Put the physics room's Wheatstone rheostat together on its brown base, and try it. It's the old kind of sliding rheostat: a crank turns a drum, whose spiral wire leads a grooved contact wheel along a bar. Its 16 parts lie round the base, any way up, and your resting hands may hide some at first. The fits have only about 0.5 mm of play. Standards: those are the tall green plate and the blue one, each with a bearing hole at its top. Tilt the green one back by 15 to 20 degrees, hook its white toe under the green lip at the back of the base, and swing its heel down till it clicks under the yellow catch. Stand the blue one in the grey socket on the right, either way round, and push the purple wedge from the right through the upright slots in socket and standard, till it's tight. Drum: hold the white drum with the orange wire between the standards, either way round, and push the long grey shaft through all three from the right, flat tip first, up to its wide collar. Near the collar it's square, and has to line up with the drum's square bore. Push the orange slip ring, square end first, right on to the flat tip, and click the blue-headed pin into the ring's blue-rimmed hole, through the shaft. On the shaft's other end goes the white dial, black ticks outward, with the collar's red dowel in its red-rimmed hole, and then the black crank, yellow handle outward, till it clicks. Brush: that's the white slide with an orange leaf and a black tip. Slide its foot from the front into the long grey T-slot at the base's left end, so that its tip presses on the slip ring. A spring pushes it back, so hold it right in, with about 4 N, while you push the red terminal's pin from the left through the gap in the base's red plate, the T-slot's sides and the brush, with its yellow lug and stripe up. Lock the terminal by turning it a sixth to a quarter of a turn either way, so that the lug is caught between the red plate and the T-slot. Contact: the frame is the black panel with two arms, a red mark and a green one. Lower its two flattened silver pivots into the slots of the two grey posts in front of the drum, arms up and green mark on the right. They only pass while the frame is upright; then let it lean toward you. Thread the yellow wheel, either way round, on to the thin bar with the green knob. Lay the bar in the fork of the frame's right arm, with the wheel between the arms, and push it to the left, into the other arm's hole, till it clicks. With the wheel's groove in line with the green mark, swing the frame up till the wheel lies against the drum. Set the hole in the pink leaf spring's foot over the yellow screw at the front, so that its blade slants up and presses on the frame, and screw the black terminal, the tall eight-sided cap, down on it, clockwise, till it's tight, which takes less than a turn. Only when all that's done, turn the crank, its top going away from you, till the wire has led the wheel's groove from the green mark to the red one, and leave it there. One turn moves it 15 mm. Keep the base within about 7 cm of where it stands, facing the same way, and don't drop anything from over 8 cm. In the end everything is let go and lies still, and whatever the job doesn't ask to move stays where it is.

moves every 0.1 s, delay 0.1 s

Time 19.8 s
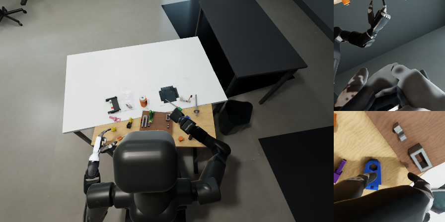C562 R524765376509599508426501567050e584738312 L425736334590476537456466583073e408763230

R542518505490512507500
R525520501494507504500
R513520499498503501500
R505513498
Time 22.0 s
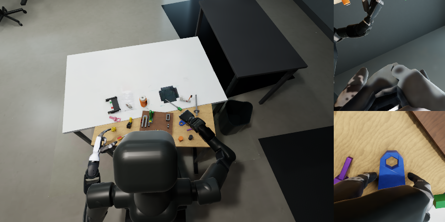C562 R536779378503600498433503574041e589740306 L425736334590476537456466583073e408763230

R500500500500500500464
R500500500500500500464
R500500500500500500464
hold
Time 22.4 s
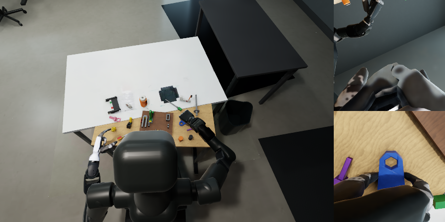C562 R536779378503600498433504574041e589740306 L425736334590476537456466583073e408763230

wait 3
R500491500
R500482499
R494471500501499504490
R489463503503499507490
R477459502504498515490
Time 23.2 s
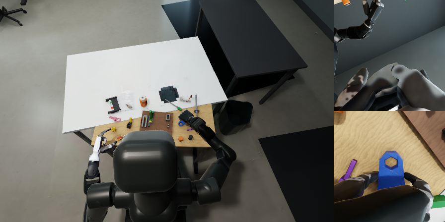C562 R533772376499600497432501573041e589739307 L425736334590476537456466583073e408763230

R466458499504497522490
R463460497504497525490
R464462495504498526490
R468465492502499527490
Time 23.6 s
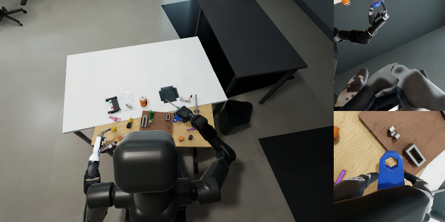C562 R519756375468595500432476569041e588740306 L425736334590476537456466583073e408763230

R471466491501500527490
R477468493500501526490
R481468493499502527490
R489473495497503527490
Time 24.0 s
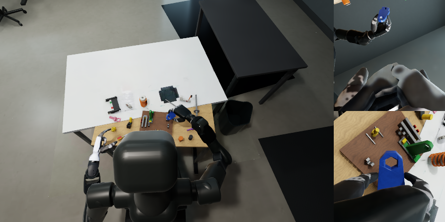C562 R510742372436577500445454569041e584746302 L425736334590476537456466583073e408763230

R494479495495504526490
R503495498492506525490
R510507499490507524490
R514521503486508522490
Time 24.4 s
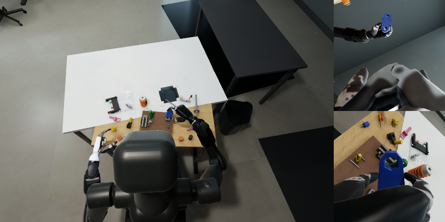C562 R510735371414550499467445577041e579753296 L425736334590476537456466583073e408763230

R513527505483508520490
R508522511482508519490
R504514514482509519490
R498507517482509518490
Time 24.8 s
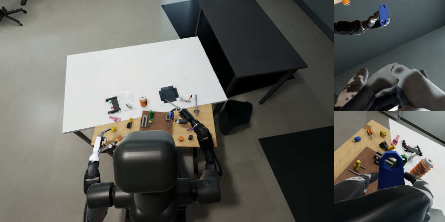C562 R514744375404527500489460591041e573759290 L425736334590476537456466583073e408763230

R494504517482508517490
R489505516481507516490
R486506516480507516490
R484510511483504513490
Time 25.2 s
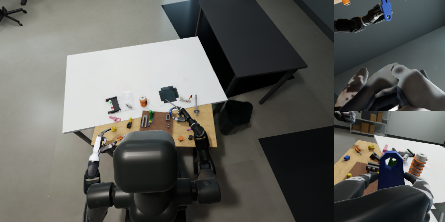C562 R512747382400507506505487599041e564761291 L425736334590476537456466583073e408763230

R485512507487502510490
R491511504493501505490
R496509502497501502490
R499509501
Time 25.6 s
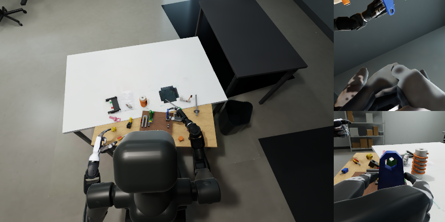C562 R508753384400500507507500600041e558762292 L425736334590476537456466583073e408763230

R499511500
R500507500
R501504500
hold
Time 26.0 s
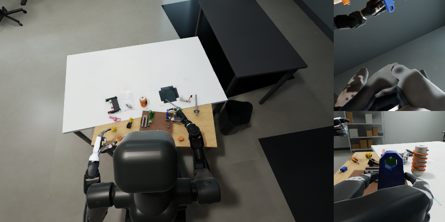C562 R508755384400500507507501600041e558762292 L425736334590476537456466583073e408763230

R500498500
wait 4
R502500501499499501490
R504500502499498501490
R506499503499498500490
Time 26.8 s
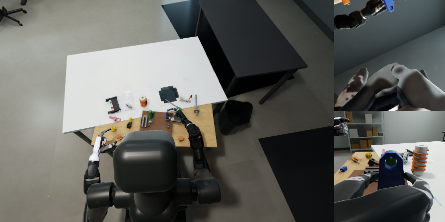C562 R507756384400499507507501600041e558762292 L425736334590476537456466583073e408763230

R508499504498498500490
R506501503
R504504502
R501506501
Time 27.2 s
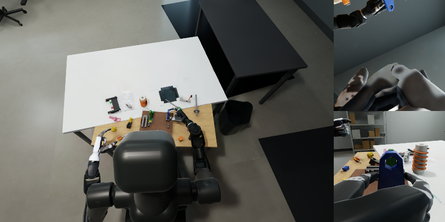C562 R509756385400499505505503600041e559761293 L425736334590476537456466583073e408763230

R501506501
R501508500
R500500500500500500490
R500500500
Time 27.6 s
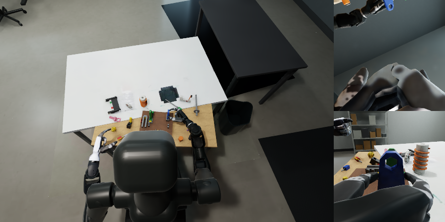C562 R509757384400498504504501600041e559761293 L425736334590476537456466583073e408763230

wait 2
R502502501
R503504502498500499490
R503504502
R504505502
R504504501
R504504500
R503505498
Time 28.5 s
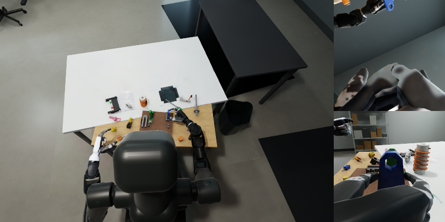C562 R509757384400498503503501600041e559761293 L425736334590476537456466583073e408763230

R501504498
R500503499
R499503500
R499503502
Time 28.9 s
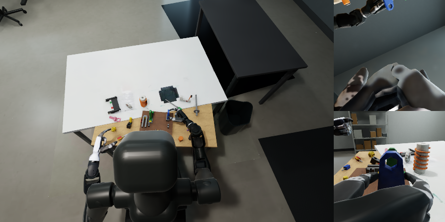C562 R509757384400499504503502600041e559761293 L425736334590476537456466583073e408763230

R500503504
R502502504
R503503505
R505504504
R506504503
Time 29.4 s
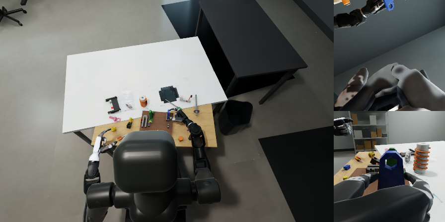C562 R509757385400498503503502600041e559761293 L425736334590476537456466583073e408763230

R506504500
R505504498e509499497
R503503497e509500496
R503503497
